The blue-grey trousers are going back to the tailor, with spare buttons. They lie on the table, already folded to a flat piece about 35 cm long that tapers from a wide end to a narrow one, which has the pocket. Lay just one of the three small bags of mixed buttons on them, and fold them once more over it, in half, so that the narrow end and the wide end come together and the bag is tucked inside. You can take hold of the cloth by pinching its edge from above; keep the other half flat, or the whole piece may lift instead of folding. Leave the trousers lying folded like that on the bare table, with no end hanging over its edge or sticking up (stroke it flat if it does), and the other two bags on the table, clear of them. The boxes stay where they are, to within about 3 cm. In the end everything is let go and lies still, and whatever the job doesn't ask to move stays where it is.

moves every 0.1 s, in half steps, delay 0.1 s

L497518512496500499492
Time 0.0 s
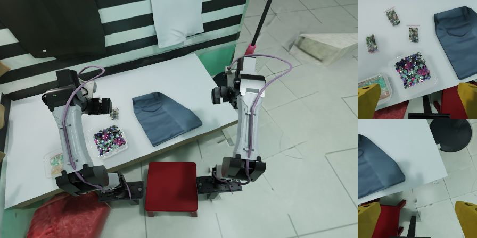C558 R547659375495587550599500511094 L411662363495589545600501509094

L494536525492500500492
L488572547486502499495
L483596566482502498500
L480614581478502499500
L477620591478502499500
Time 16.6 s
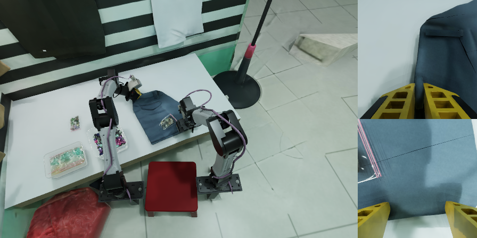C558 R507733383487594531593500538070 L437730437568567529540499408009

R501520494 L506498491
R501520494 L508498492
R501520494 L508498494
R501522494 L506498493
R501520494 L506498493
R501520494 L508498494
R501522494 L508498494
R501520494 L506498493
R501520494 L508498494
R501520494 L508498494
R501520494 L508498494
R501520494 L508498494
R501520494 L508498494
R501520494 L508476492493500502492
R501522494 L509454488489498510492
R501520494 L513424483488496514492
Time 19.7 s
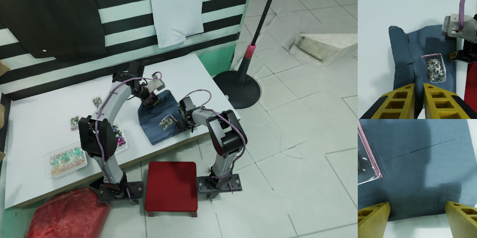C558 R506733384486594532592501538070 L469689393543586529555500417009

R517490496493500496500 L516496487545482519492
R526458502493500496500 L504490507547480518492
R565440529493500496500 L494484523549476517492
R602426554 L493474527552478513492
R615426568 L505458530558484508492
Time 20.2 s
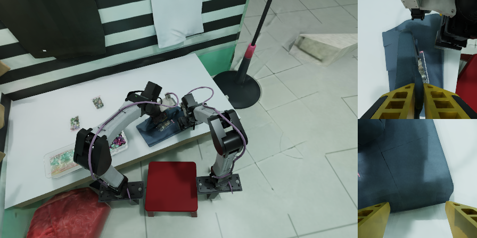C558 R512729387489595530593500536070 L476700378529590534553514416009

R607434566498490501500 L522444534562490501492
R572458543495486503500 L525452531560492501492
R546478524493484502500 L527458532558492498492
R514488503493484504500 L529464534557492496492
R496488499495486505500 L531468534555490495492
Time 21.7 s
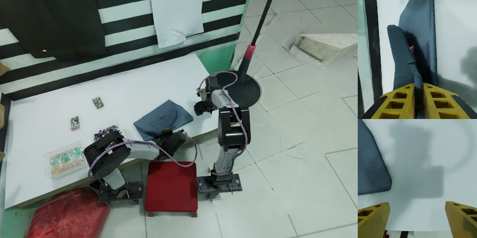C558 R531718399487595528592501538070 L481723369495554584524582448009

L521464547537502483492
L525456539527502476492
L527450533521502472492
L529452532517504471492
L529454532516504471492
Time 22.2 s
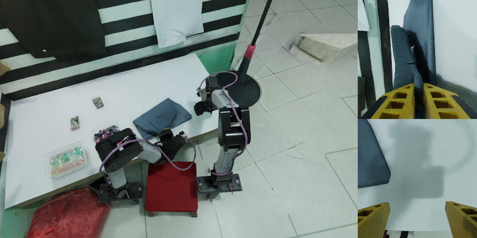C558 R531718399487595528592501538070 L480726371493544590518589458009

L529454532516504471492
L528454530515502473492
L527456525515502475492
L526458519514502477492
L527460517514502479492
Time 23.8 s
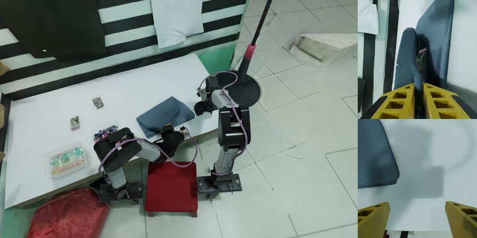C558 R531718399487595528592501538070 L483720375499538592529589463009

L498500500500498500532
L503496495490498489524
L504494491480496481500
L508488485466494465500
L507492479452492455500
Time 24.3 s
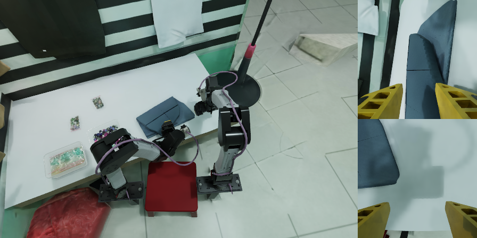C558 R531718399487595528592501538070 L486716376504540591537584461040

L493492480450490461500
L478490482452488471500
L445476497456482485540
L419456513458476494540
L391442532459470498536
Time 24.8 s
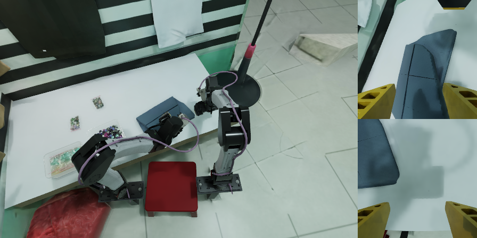C558 R531718399487595528592501538070 L487703377512555583561562450068

L379438538459468498516
L383454531459472500509
L394468519456476501500
L420490505460482504500
L441506498464488505500
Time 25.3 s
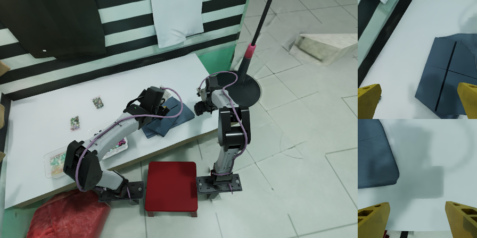C558 R531718399487595528592501538070 L467682390502563577577549458094

L464538487467494508500
L478554482471496509500
L486552482477498509500
L489542487482498508500
L490538491484498508500
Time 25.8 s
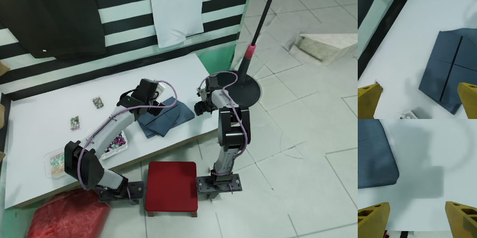C558 R531718399487595528592501538070 L462680390500570572578545457094

L490536491485498509500
L491530494488498507500
L493516496493498504500
L494506499
L496502501
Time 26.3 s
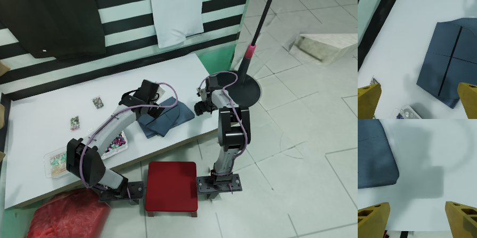C558 R531718399487595528592501538070 L461684389497574567577544454094

hold
hold
hold
hold
hold
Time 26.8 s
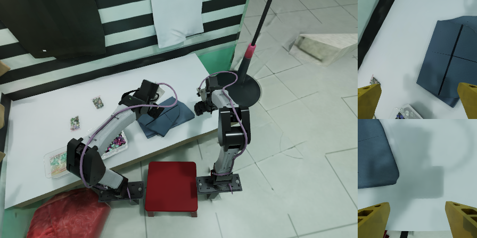C558 R531718399487595528592501538070 L461685389497575566577544454094

hold
hold
hold
hold
hold
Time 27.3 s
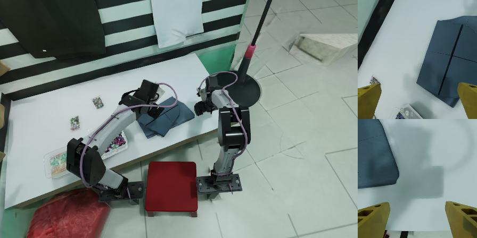C558 R531718399487595528592501538070 L461685389497575566577544454094

hold
hold
hold
hold
hold
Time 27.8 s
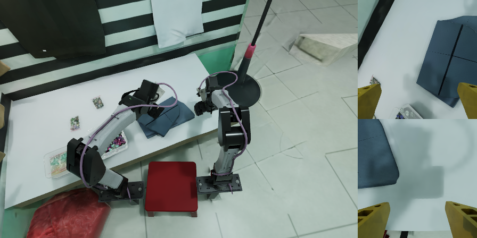C558 R531718399487595528592501538070 L461685389497575566577544454094

done
